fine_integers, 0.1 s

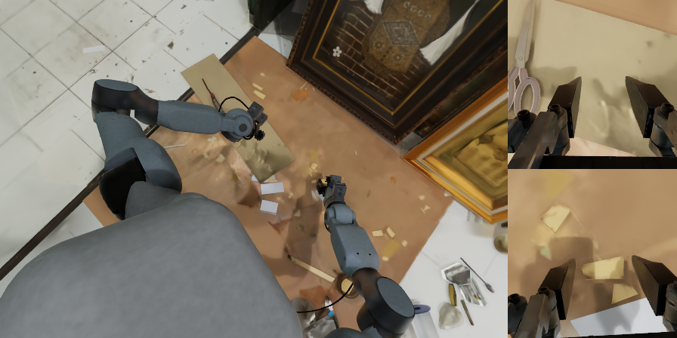R 533 77 31, 41 48 -77, 76 -65 0, 52. L 382 394 133, 35 12 -93, 31 -95 0, 38. Camera 108 11 1199, 15 23 -96, 84 -55 0
53251,7714,3132,-24700,-11264,-8861,5174,38218,39361,13280,-29875,-4772,-5771,3831

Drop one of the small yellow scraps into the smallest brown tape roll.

53104,7645,2089,-24277,-11683,-8871,5064,38219,39377,13280,-29884,-4775,-5778,3882
